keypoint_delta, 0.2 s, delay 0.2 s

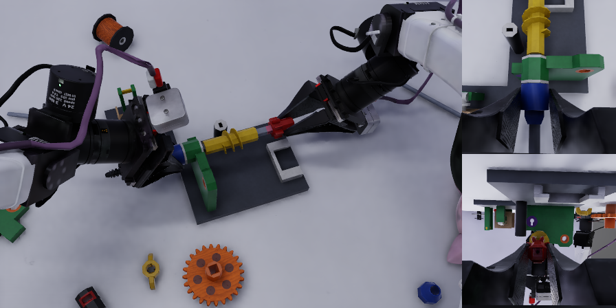R 125 626 389, -67 71 -21, 33 4 -94, 20. L -53 618 325, 82 49 30, 34 0 -94, 30. Camera 706, 5 88 47, 100 -5 0

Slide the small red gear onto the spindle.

R483501494504497480491495518 L496500500490500526511500470
